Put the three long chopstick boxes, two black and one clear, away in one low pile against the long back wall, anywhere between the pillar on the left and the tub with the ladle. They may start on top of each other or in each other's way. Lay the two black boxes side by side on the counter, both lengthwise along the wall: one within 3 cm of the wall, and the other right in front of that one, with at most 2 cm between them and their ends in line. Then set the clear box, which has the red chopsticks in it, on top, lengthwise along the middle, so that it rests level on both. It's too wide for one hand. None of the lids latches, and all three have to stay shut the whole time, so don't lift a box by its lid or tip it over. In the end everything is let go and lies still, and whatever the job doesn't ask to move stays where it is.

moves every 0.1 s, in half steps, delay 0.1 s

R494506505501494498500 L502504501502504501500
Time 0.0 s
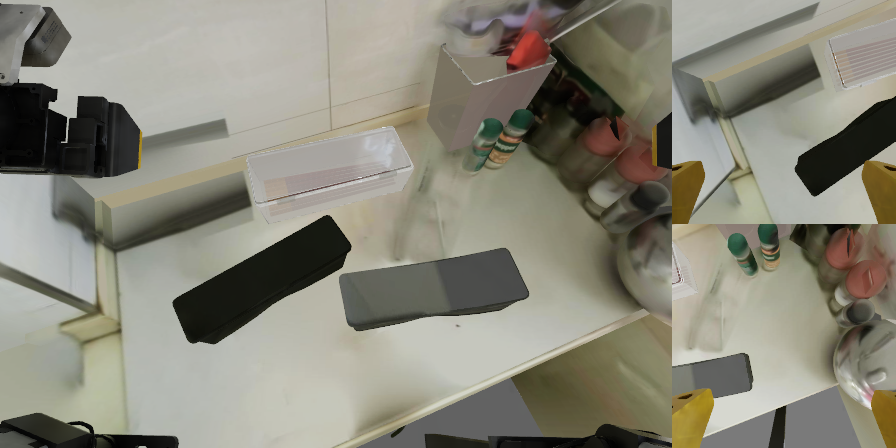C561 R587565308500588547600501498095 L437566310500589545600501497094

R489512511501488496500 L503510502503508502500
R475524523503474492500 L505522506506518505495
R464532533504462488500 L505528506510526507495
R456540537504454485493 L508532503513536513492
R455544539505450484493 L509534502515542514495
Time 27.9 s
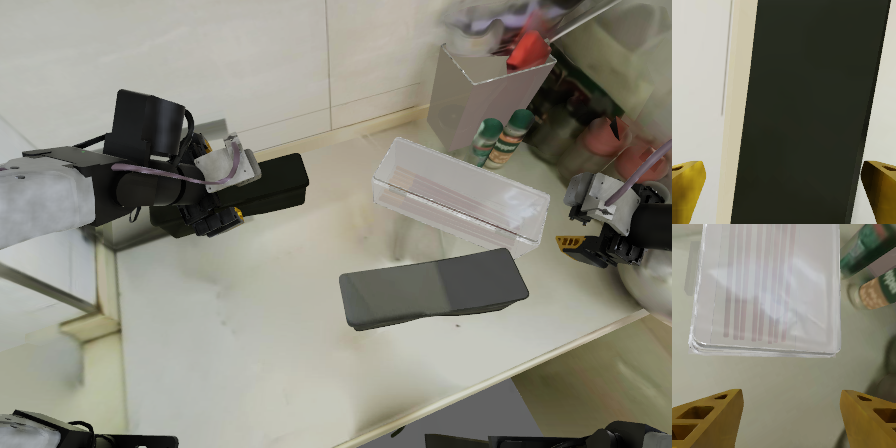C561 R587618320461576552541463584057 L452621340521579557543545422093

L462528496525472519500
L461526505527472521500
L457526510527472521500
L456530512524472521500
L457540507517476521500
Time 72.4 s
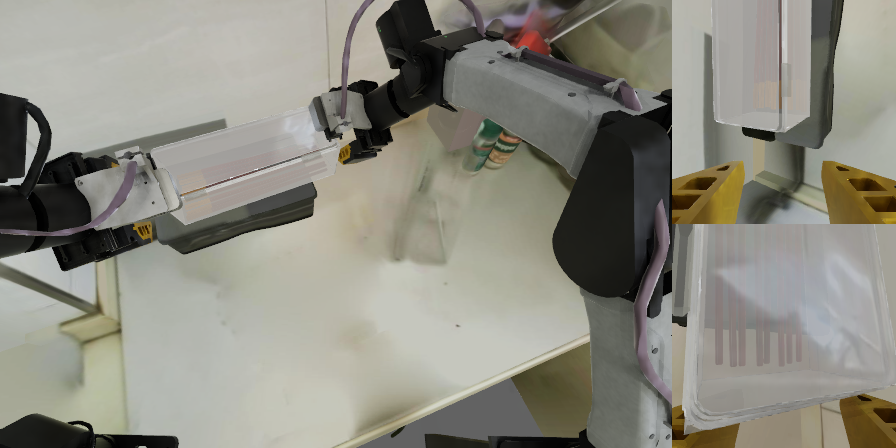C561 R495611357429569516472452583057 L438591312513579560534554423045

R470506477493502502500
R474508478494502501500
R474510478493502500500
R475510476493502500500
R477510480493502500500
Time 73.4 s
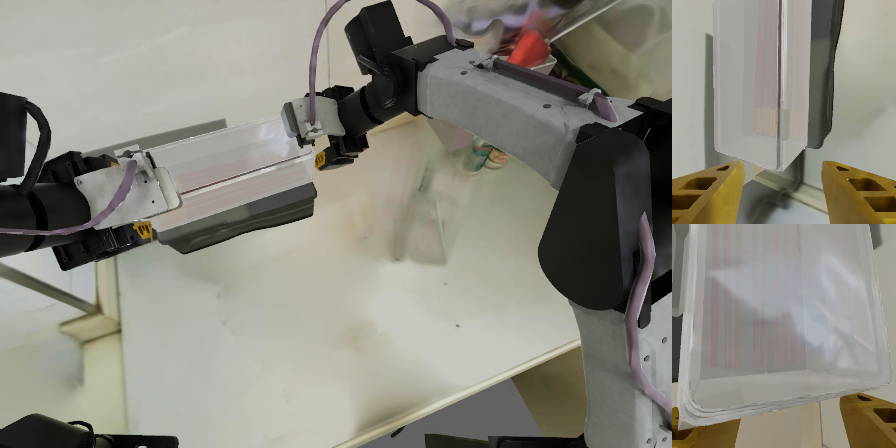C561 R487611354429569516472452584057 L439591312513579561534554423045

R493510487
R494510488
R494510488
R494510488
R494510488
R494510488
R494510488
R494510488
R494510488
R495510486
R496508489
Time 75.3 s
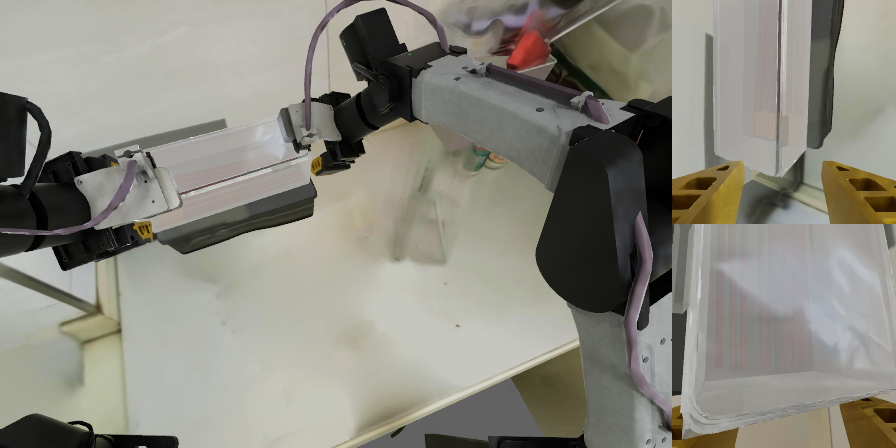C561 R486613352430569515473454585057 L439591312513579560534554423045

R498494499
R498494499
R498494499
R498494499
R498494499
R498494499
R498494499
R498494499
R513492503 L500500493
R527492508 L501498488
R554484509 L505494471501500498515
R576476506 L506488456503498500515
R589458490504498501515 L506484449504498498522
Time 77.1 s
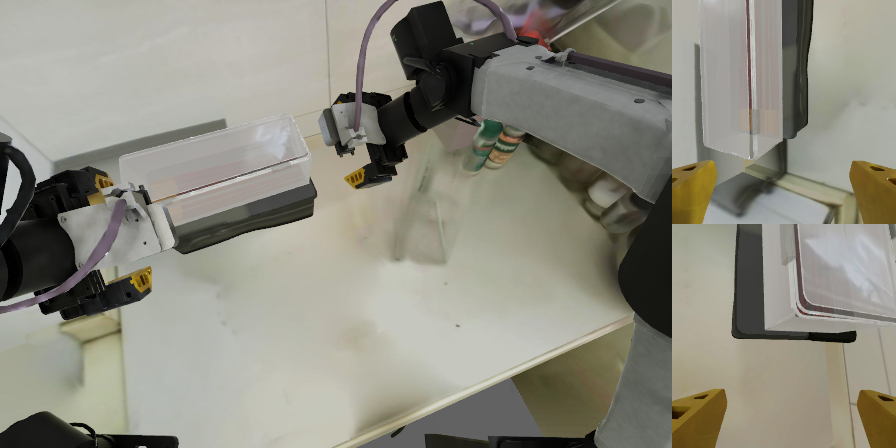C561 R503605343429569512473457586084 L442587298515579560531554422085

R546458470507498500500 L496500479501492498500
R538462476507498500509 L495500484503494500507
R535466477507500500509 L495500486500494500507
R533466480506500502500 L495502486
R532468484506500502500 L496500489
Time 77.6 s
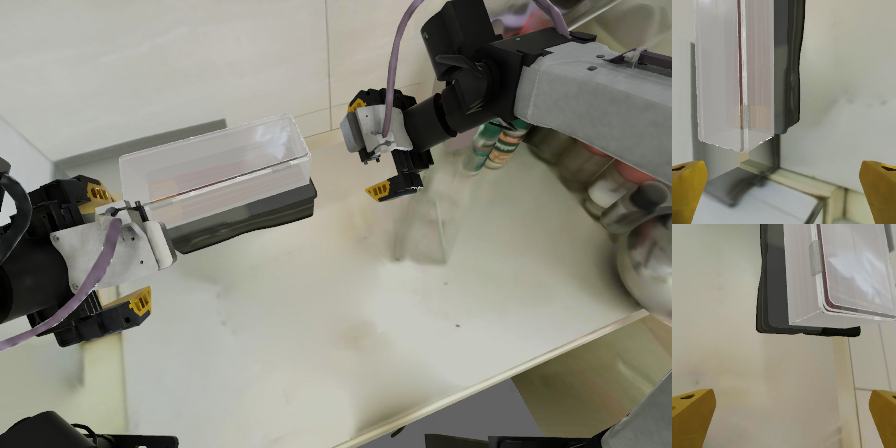C561 R508602337429569512472457586092 L443587295514579560532553422091

R529470489 L496496492
R526474489 L496496492
R524474488 L496494492
R524474488 L496494492
R526474489 L496494495
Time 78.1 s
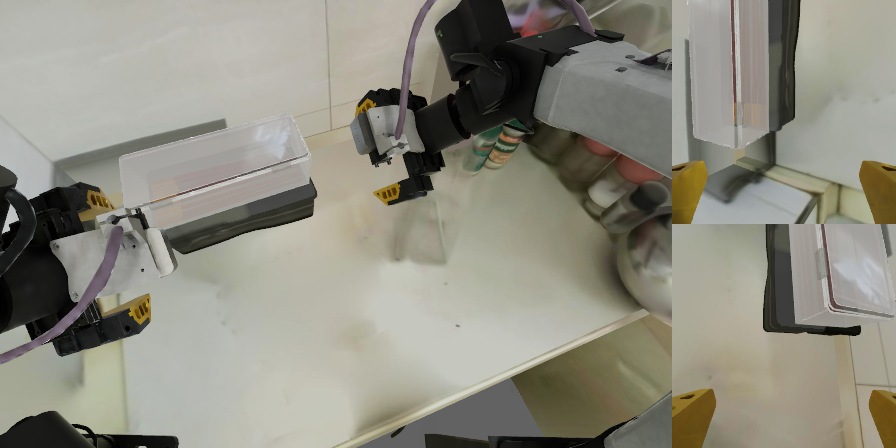C561 R510599334429569512472457586092 L443587293513580559532553422091

R523476493 L497494498
R520480497 L497494498
R517482498 L497496498
R516484499 L496496499
R516484499 L496496499
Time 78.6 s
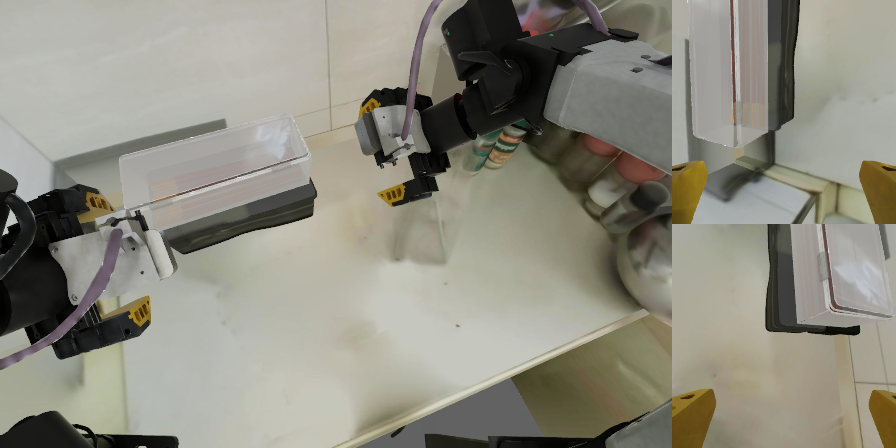C561 R511598333429569512472456586092 L443587292513579559533553422091

R516482499 L496496499
R516484499 L496496499
R517482501 L496496499
R516482499 L496496499
R516482499 L496496499
R517482501
R516482499
R516482499
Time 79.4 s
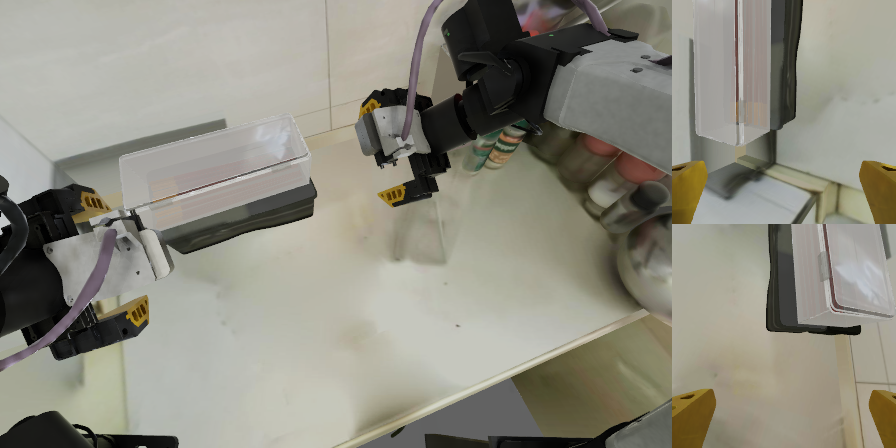C561 R512598333429569512472456586092 L443586292513579560534554423091

R516482499
R516482499
R516482499
R512484501
R507492500
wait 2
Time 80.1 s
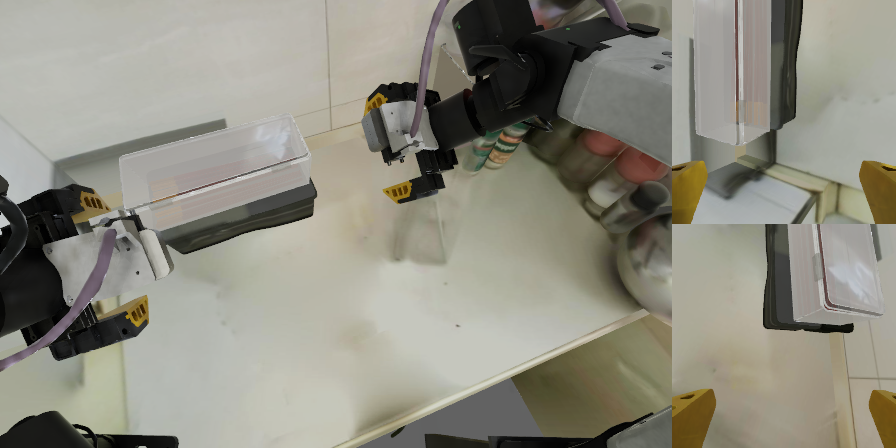C561 R513596333428568514473454585092 L443586292513579560534554423091

hold
hold
hold
hold
hold
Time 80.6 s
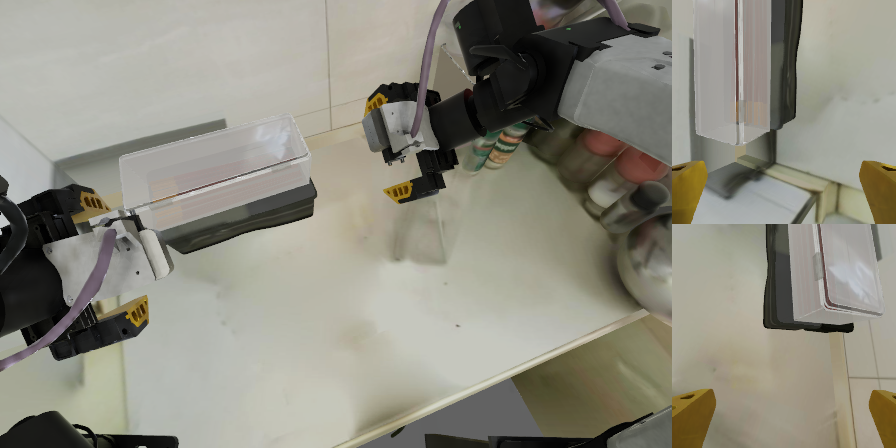C561 R513596333428568514472454585092 L443586292513579560534554423091

done
